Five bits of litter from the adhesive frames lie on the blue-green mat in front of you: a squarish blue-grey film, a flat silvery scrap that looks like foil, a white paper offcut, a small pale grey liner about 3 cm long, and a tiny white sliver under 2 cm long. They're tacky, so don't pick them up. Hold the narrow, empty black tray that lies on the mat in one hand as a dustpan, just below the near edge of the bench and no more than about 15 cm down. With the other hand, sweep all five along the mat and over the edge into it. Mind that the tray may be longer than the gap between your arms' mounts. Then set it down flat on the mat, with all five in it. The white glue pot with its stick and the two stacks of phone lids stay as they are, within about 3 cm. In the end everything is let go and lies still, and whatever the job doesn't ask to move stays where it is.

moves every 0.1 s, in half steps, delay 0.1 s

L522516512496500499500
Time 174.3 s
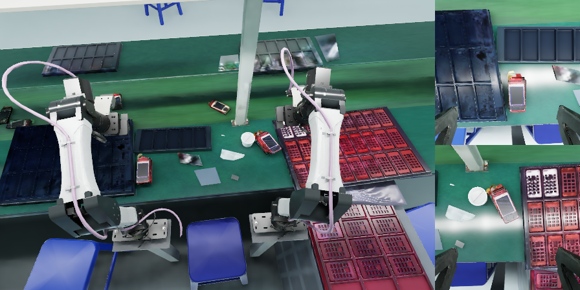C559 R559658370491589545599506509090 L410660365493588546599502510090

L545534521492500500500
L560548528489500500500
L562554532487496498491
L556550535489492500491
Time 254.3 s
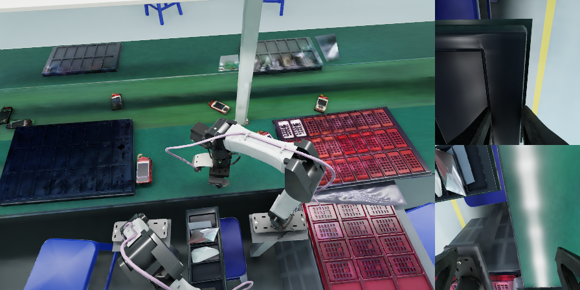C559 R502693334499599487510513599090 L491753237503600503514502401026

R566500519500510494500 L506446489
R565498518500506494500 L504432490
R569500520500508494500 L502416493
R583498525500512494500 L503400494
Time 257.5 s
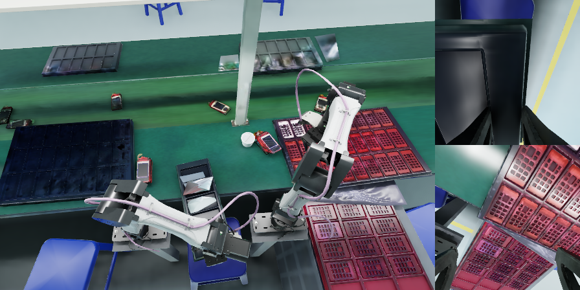C559 R587678359499600499581502559090 L495719280498600505529506405026

R496510501496496504500 L530488580499478493490
R497510503496496504500 L533488580499480493490
R497512503496496504500 L534490573499482493490
R497510503496496504500 L540490576500480492490
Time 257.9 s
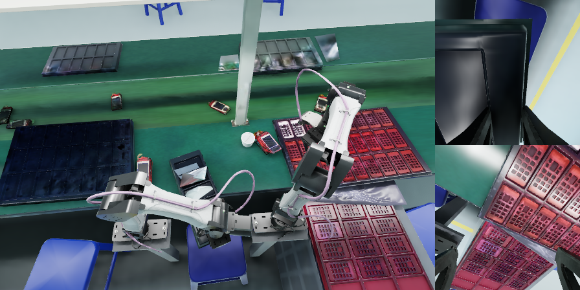C559 R587678358498600498580502560090 L497719291497600505541505409026

R497508503 L541492577500480492490
R496502501 L541490574500482492490
L543490578500480492490
L544490580502480493490
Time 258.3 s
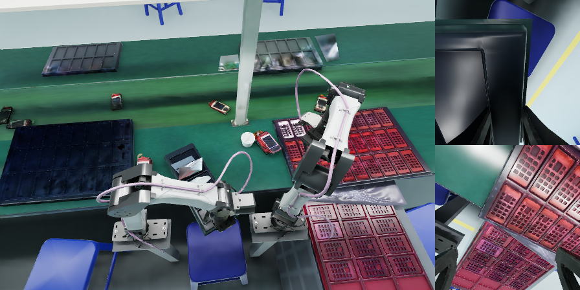C559 R587680359497600496579505561090 L501720305497600504554505416026

L540492576502480493490
L537492578500480494490
L533492583501478496490
L533490580501480496490
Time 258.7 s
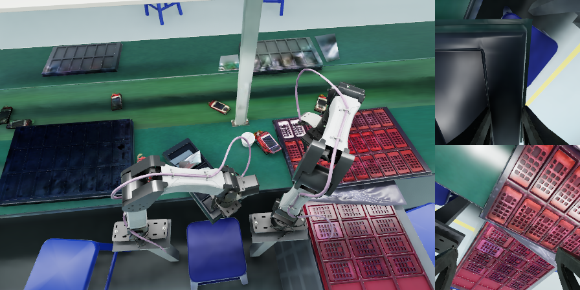C559 R587679359497600496579505561090 L506720317497600504564504423026

L531490581501478496490
L528492581500478497490
L526492575501478499490
L526492581501476499490
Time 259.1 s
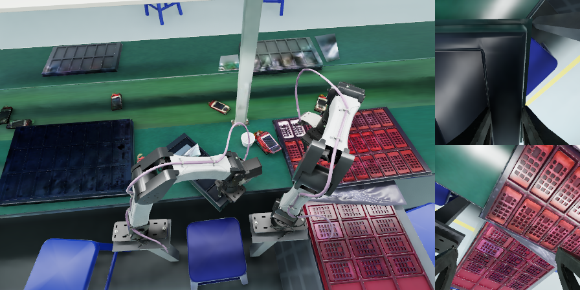C559 R586679359497600496579505561090 L510721330498600504573504432026

L524492580500476500490
L523490578500476500490
L523492581500474500490
L520492581500472500490
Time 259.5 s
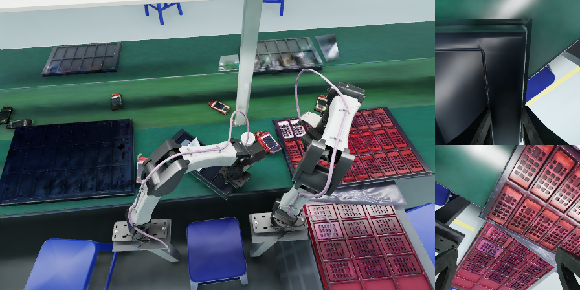C559 R586679359497600496579505561090 L514722343498600504581504441026

L519492577500474500490
L517500575500472500490
L513508568499474501490
L510508554499478501490
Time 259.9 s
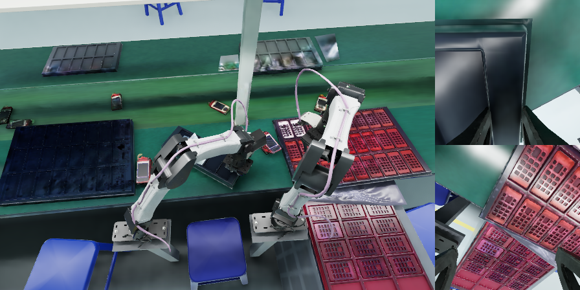C559 R586679359497600496579505561090 L518722354498600504587504450026

L505518537499484501490
L502520523500488500490
L504520518500490500490
L507520521501492499490
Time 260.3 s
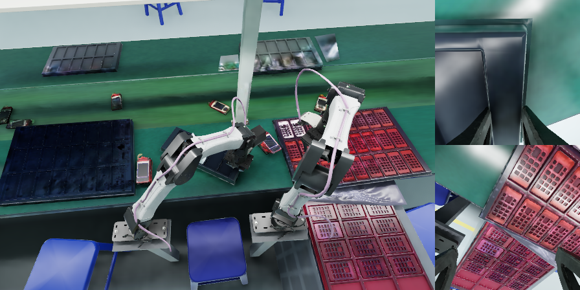C559 R586679359497600496579505561090 L519727360496600502590505458026

L510516524503492497490
L511506523504492493490
L512502521504494493490
L512504519504494493490
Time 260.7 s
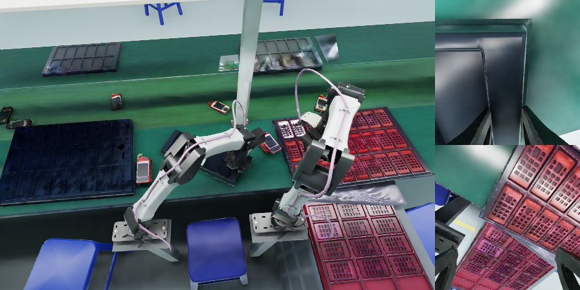C559 R586679359497600496579505561090 L518731360494600501591506459026

L510508516503496494490
L505514514504496496490
L504512513503496497490
L501508510
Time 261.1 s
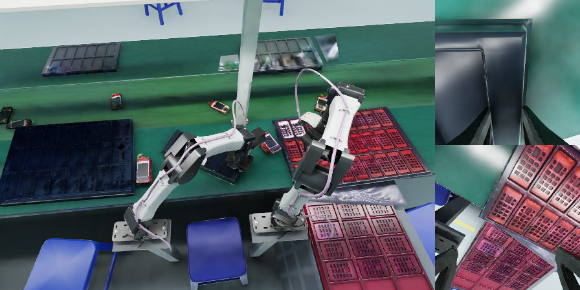C559 R586679359497600496579505561090 L520732361496600503591505459026

L503504511
L501500510
L501500510
L501500510
L501500510
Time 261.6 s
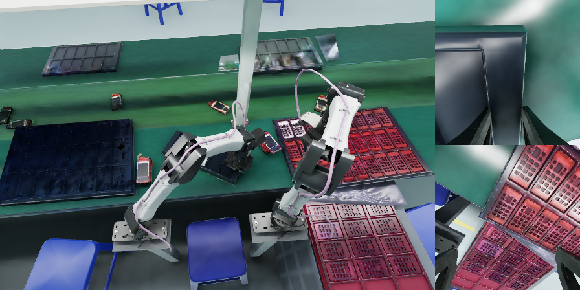C559 R586679359497600496579505561090 L520733362496600503591504460026

L500500508
L500500506
L501498504
L501498504
hold
